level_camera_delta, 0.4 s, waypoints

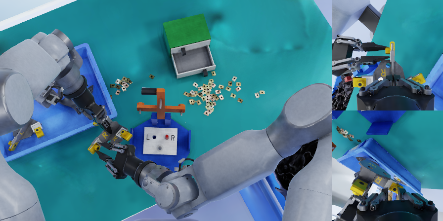R -180 1108 228, -73 50 47, -32 35 -88, 21. L -156 1126 277, 39 82 -42, -69 56 46, 4. Camera 1254, 0 96 29, 100 0 0

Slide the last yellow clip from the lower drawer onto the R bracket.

R504493488498500501501 L500500499499500500496
